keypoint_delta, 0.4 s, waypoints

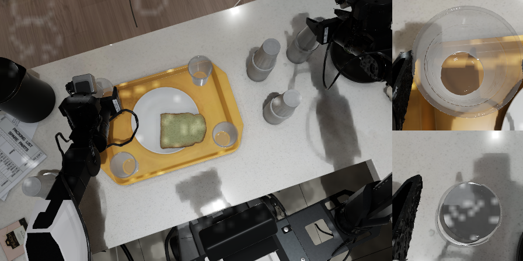R 317 667 399, -23 63 74, 95 -1 30, 69. L -248 731 226, -16 63 76, 98 0 21, 70. Camera 865, 0 99 17, 100 0 0

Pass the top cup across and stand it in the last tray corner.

R500535501510504500493505494 L498537498496502498505502500
